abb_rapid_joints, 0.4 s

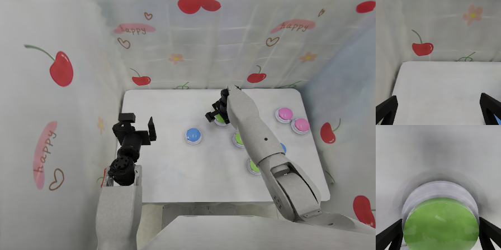R joints -20 -3 20 58 84 14 75, 584 -111 31, -1 0 -100, 86 51 0, 80. L joints -31 3 3 -125 4 27 0, 441 244 295, 92 0 -39, 1 -100 1, 89. Torso joints -130. Base. Head 0 66. Camera 160 59 901, 40 1 -92, 0 -100 -1
T_ROB_R: MoveAbsJ [-19.8,-3.2,19.9,57.8,83.9,14.4,75.2], vmax, fine, tool0;
T_ROB_R: g_MoveTo 79.8;
T_ROB_L: MoveAbsJ [-31.3,2.6,2.7,-125.3,3.8,27.0,0.4], vmax, fine, tool0;
T_ROB_L: g_MoveTo 89.1;
Set_torso [-129.8];
Set_base [0.0,0.0,0.0];
Set_head [0.0,66.4];

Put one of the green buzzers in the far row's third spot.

T_ROB_R: MoveAbsJ [-20.0,-3.2,19.9,57.4,84.0,14.2,74.8], vmax, fine, tool0;
T_ROB_R: g_MoveTo 90.0;
T_ROB_L: g_MoveTo 89.0;
